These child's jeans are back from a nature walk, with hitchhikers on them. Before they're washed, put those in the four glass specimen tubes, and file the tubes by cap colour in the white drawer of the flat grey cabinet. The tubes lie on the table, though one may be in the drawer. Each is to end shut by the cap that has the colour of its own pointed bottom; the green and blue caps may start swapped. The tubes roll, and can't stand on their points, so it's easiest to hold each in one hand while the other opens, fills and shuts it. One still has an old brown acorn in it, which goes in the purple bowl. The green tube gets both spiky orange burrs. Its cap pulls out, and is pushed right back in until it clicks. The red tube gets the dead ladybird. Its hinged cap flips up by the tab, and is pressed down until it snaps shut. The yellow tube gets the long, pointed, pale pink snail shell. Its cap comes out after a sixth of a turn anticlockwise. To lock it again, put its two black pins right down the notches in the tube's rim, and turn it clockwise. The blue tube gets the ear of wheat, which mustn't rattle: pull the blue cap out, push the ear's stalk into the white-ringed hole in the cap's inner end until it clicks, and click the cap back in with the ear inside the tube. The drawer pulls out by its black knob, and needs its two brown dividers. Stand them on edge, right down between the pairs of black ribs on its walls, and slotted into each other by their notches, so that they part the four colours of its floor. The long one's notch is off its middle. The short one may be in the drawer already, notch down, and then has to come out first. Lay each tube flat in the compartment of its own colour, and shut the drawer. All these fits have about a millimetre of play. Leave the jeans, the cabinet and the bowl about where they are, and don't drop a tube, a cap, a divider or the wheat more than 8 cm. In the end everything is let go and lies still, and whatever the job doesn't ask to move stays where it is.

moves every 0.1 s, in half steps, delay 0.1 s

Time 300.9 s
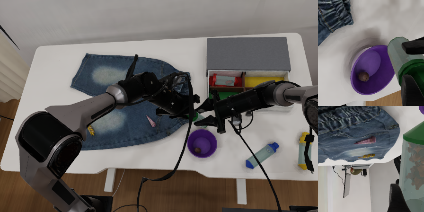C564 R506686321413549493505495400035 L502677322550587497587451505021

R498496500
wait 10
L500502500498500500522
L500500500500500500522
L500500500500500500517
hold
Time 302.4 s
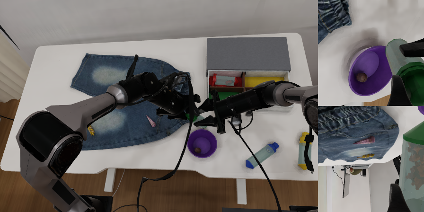C564 R505685321413549492506494400035 L503677322551586497586450506041

L496500498
L496500498
hold
L474462499
L452424499
L456430500
R506512506 L474448501
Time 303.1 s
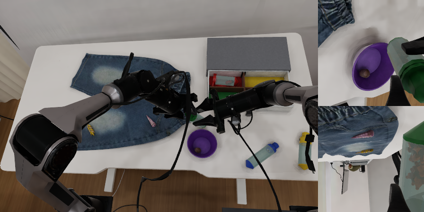C564 R504683321412546491507494400035 L498671322549587497587451505041

R506516506502502494490 L492470502
R506516506502502494490 L498478502
R506514504500502494490 L498478504
R506512502 L498478504
R504508500 L498482504
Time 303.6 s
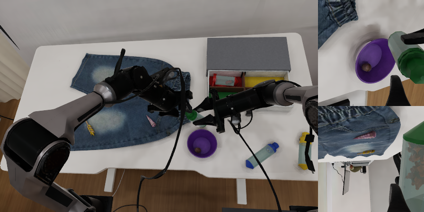C564 R505684322413548493506495400035 L497669322549587497587451505041

R502506498 L500488502
R502506498 L500496502
R500504498 L500498500
hold
hold
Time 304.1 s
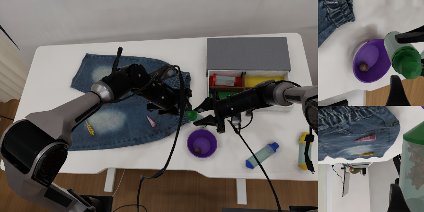C564 R505685321413549492506495400035 L497668322550587497587450505041

hold
R504494494493490490490
R505486488489478481490
R515490489486474469490
R521496487484474463490
R530502496488482459490
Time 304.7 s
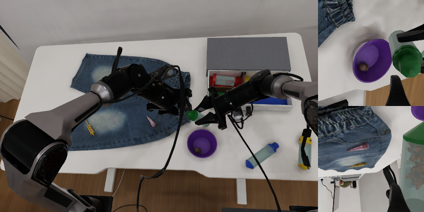C564 R508684321425562478517486402035 L497668322550587497587450505041

R538508504490486456490
R545514516494494454490
R547518524498498452490
R550520531501502452490
R552520537503504452490
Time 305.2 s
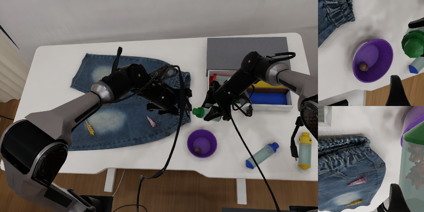C564 R517687327449583476514480403035 L497668322550587497587450505041

R554518545508508454490
R555516551510512453490
R553514559514514455490
R553512563516516457490
R549510564518516463490
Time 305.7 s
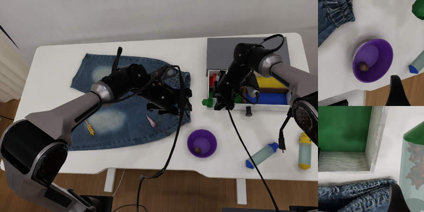C564 R526690338473595486502486401035 L497668322550587497587450505041

R543508556516514467490
R535508548515512473490
R522504533511506483490
R513512521503504486490
R507518516497502488490
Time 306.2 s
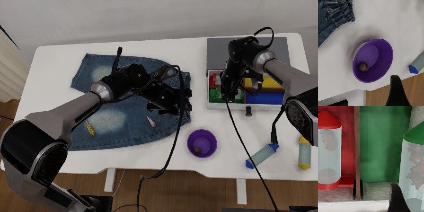C564 R533693347489599495492494400035 L497668322550587497587450505041

R507520512493502488490
R506518508493500490490
R506514506494500492490
R506512506494500492490
R506512504494500492490
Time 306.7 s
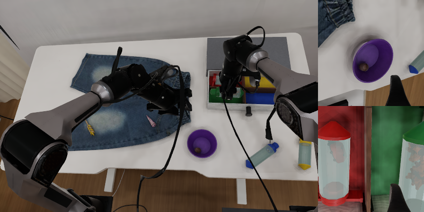C564 R534697349495599491491490401035 L497668322550587497587450505041

R506512504494500492490
R504508502496500494490
hold
hold
R502496498
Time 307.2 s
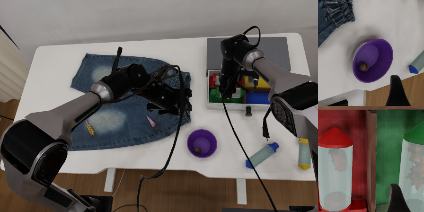C564 R534699350497599488490488401035 L497668322550587497587450505041

R502496498
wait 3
R498504500
R498510500502498500490
R498516500
R500524502
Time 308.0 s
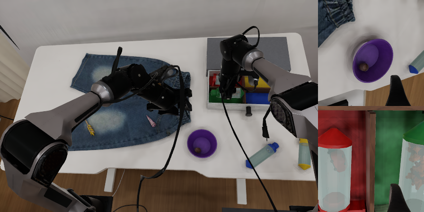C564 R534699350498599488491488401035 L497668322550587497587450505041

R500530502
R500534502
R500536502
R500532502
R500528502
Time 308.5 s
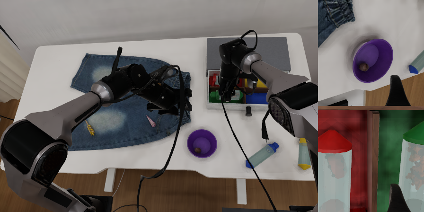C564 R534704350498599489491489401035 L497668322550587497587450505041

R500526502
R500526502
R500528500
R500522500
R500516500
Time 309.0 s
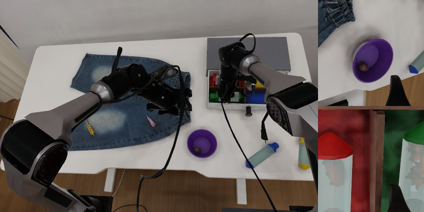C564 R534707350498599489491489401035 L497668322550587497587450505041

R500512500
R500510500
R500510500
R500508500
R500506500
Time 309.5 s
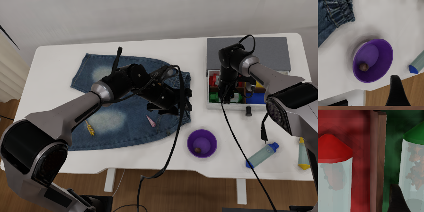C564 R534708350498599489491489401035 L497668322550587497587450505041

hold
hold
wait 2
R500500500500500500514
R500500500500500500506
hold
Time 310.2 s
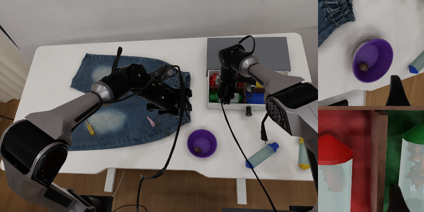C564 R534708350498599489491489401043 L497668322550587497587450505041

hold
hold
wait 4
R502476500
R502452500
R502422500508500504500
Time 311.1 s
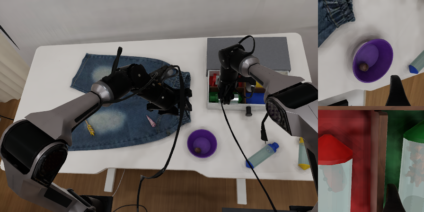C564 R534707350498599489491489401041 L497668322550587497587450505041

R500396500516500507500
R500420500514500507500
R498458502510500503500
R500486502
hold
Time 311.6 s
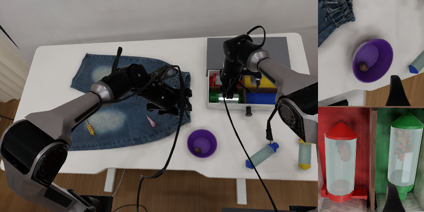C564 R534695350495600496491495400041 L497668322550587497587450505041

R500496500
R498494502
R498494502
R500494502
R500496502
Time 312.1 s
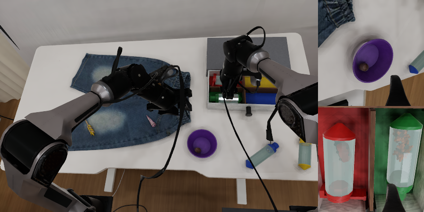C564 R534694350495600496491496400041 L497668322550587497587450505041

hold
hold
hold
R530498496500488500500
R560496491502474500500
R564496491502472500500
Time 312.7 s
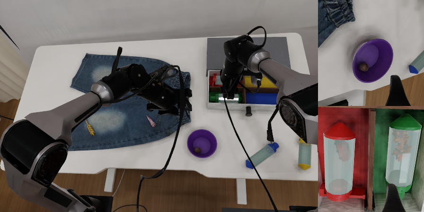C564 R538694348496600496499496400041 L497668322550587497587450505041

R574496490504468500500
R579496484504464500500
R567498484502468500500
R571498480502468500505
R575498474504464500505
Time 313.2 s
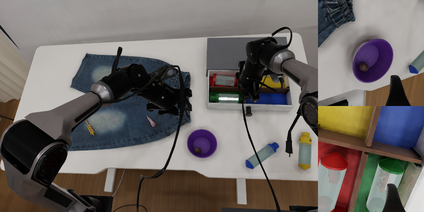C564 R552692344496600496522497402043 L497668322550587497587450505041

R565498477504468500500
R567500472504468500500
R568500468504464500500
R559500471502470500500
R560500465502468498500
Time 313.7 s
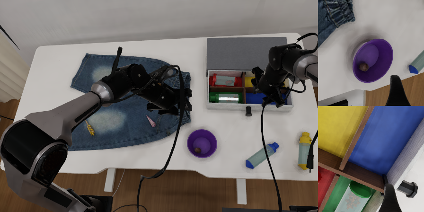C564 R565692338496600497543499410045 L497668322550587497587450505041

R564500459502464498500
R554502463502468500500
R556502459502466500506
R558504451504464498506
R548502457502470498500
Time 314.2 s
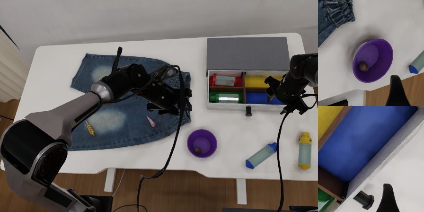C564 R577692328497600498563500423050 L497668322550587497587450505041

R548504453502468498500
R549504445502464500500
R544504452502468500500
R541506448502468498500
R539506442502464498500
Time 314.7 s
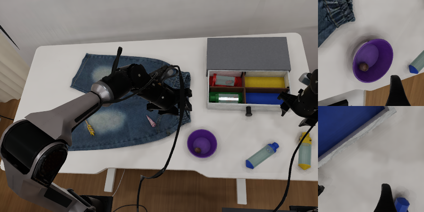C564 R585692317498600498579500439050 L497668322550587497587450505041

R533506450502470500500
R531508446502468500506
R529508446502470498506
R525508447502470498500
R518504465502480500500
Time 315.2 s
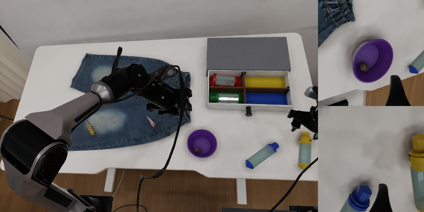C564 R590693306499600498590500456056 L497668322550587497587450505041

R515504471502484500500
R513504473502486500500
R511506473500486500500
R509506476500488500500
R507504480500490500500
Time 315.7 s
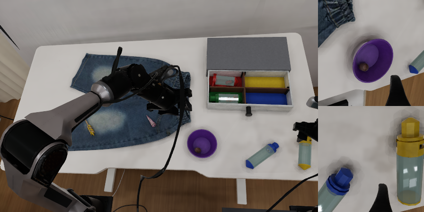C564 R592694300499600499595500467056 L497668322550587497587450505041

R507504484502492500500
R507504484502492500500
R507504484500492500500
R507504486500494500500
R506502492
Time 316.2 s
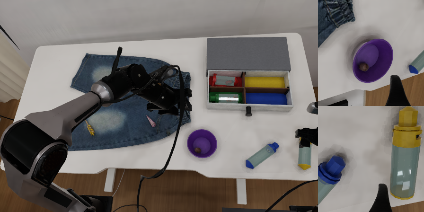C564 R593694297500600499596500473056 L497668322550587497587450505041

R504502496
hold
hold
hold
hold
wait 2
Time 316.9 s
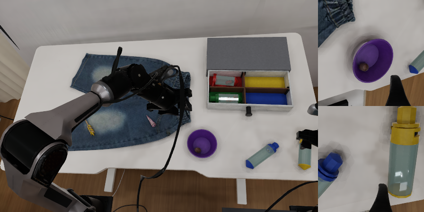C564 R594694297500600499596500473056 L497668322550587497587450505041

hold
hold
R500530500
R500552502
R500564502
R500554502
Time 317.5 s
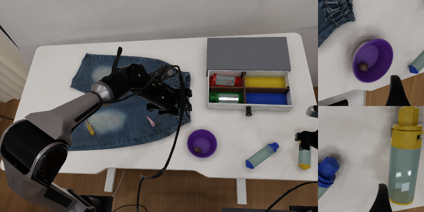C564 R594700297500600500596500474056 L497668322550587497587450505041

R500544500
R500538500
R498534498
R498530498
R498526498
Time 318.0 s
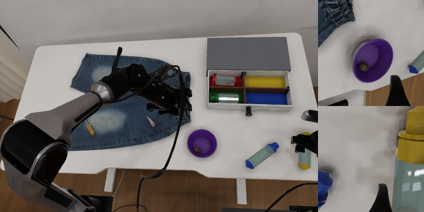C564 R594707297500600500596500474056 L497668322550587497587450505041

R498524498
R498522496
R498522496
R498518494
R498514496
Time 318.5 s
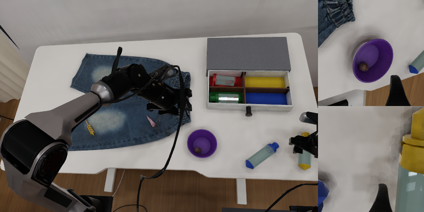C564 R594711298500600500597500474056 L497668322550587497587450505041

R498508496
R498506494
R498506496
R498506496
R498504496
hold
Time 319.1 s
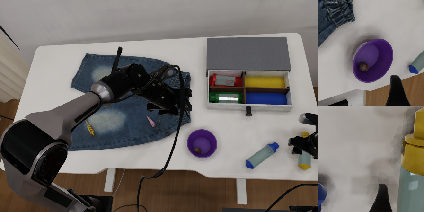C564 R594712297500600500596500473056 L497668322550587497587450505041

hold
hold
R498500500500500500460
R498500500500500500460
R498500500500500500460
R500500500500500500467
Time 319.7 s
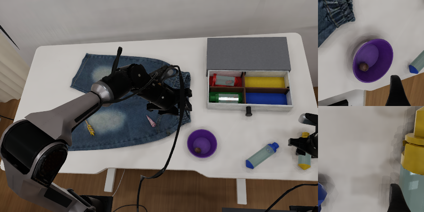C564 R594712297500600500596500473035 L497668322550587497587450505041

R500500500500500500466
R500500500500500500466
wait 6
R498470500
R496440502500498500490
R496416502500496502490
R498434502
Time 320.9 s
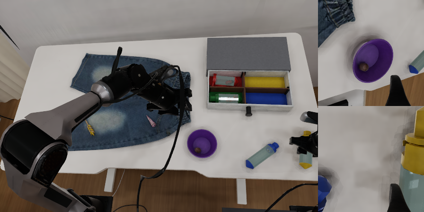C564 R593704297499600500596501473035 L497668322550587497587450505041

R483450521504480502490
R468458538510466501490
R455458550514454503490
R447460553514452507490
R440464549515452509490
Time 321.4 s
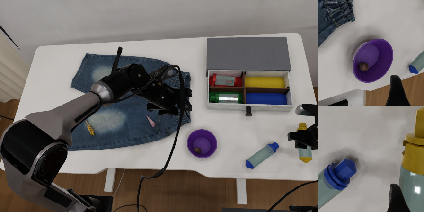C564 R587698302497600504600504494035 L497668322550587497587450505041

R438464547516452509490
R434464543516452509490
R432464544516452509490
R430466540518452509490
R428466538518452509490
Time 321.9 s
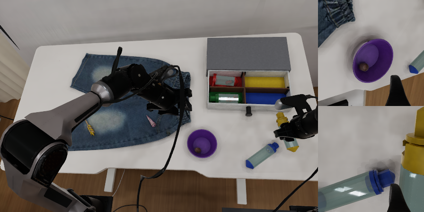C564 R574694310488599510596509527035 L497668322550587497587450505041

R426466536519452511490
R424464534521452511490
R422464532521452511490
R421466528521452511490
R421466526523454511490 L503508490487502489500
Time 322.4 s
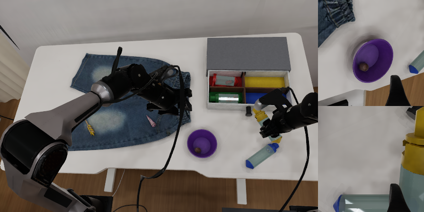C564 R558689315475596515580511560035 L497668322550586497586450505041

R419466524523454511490 L509516480475502479500
R417468520523454511490 L513516477466500468500
R417468520525454511490 L517516479464498462500
R417472518525454511490 L520506491470494456500
R419474518527454511490 L520496501474490453500
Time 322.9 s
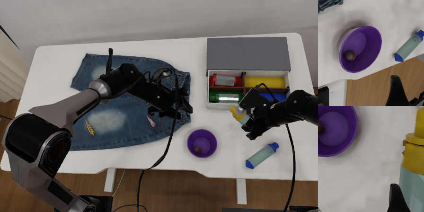C564 R543686316464592517558508581035 L499670320566573484575436517041

R443478517520470507490 L514494503482492467500
R449482515518474507490 L524500505489492473500
R451482515518476505490 L532508506491494476500
R449482515520474505490 L534512506493492476500
R461484514516480505490 L526510503493494482500
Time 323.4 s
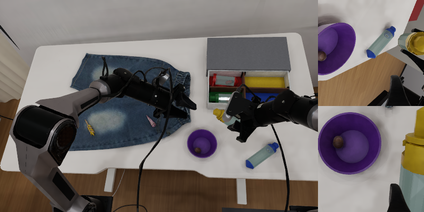C564 R532684317456588519539499592035 L504670322581557484559424527041

R467488514514484503490 L516506499495498488500
R471490514512486503490 L508504496498500494500
R471490512512486503490 L506504494
R473488511512488503490 L504504494
R473488511512488503490 L504504494
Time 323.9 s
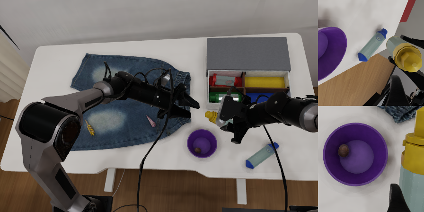C564 R527684317454587519531495595035 L505670323583554485556422528041

R475488511512488503490 L504504494
R475490511510488503490 L504502494
R479488513510490503490 L502500496
R485488513508494502490
R489486513506498502490
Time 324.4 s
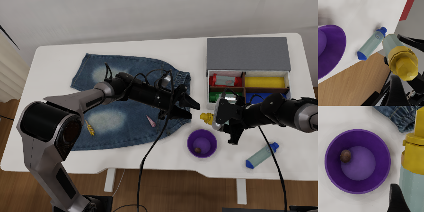C564 R524685317452585520525491596035 L505670322583553484556422529041

R491488511
R493488510
R493488510
R494490508
R496492504
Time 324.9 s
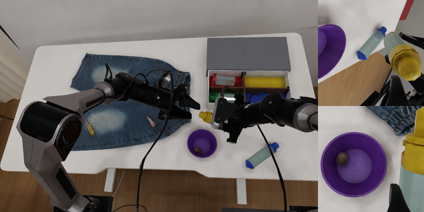C564 R523684319452585522525489596035 L505670322583553484556422529041

R498496502
hold
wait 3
L512508497
L520512497
L526516497
